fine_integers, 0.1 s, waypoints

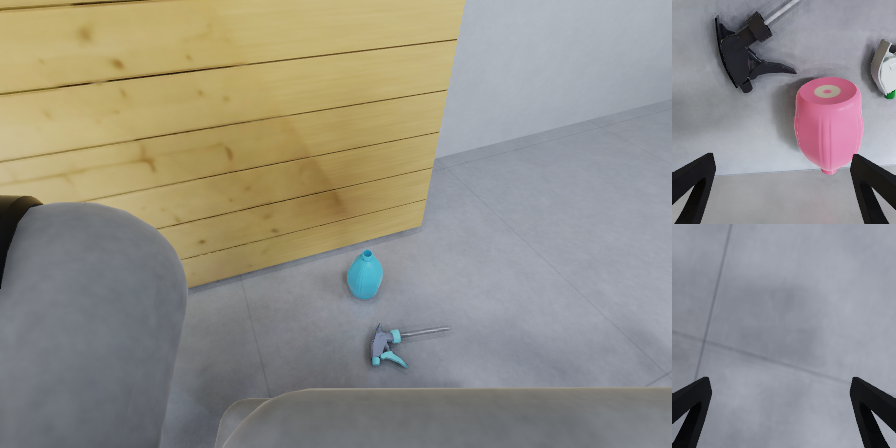R 260 -682 68, 18 -22 -96, -78 -62 0, 89. L 108 554 159, -11 2 -99, -92 -39 9, 88. Base. Camera 64 62 732, 70 -1 -71, -1 -100 0
25973,-68231,6846,26937,-12990,3904,8884,10769,55373,15927,25774,-17183,-1613,8764,0,0,0

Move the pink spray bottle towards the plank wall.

25907,-68200,6817,26810,-13008,3856,8884,8074,57116,15435,25483,-17468,-1628,8748,0,0,8
